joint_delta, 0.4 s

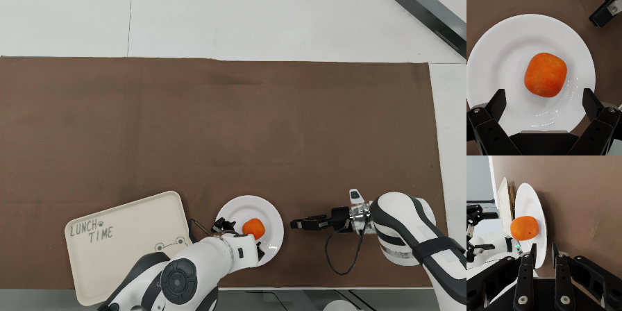R joints 11 -2 -13 -151 64 111 -55, 358 -212 60, -13 86 -50, 7 -49 -87, 27. L joints -12 -6 -45 -138 -31 153 8, 335 -53 108, 9 -39 -92, -60 -76 27, 88. Camera 448 0 872, 16 -2 -99, 0 -100 2

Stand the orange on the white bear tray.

R500500500500500500500499 L498603491513566572466499
